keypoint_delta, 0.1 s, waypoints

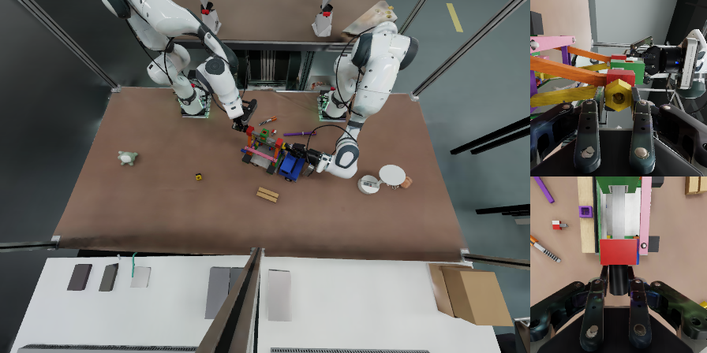R -108 770 528, 18 98 -5, -43 4 -90, 24. L 115 777 422, -92 -1 40, -1 -100 -5, 30. Camera 1053, 0 95 31, 100 0 0

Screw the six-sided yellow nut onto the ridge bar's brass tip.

R499500499491500481512498524 L489500499509534519499470496
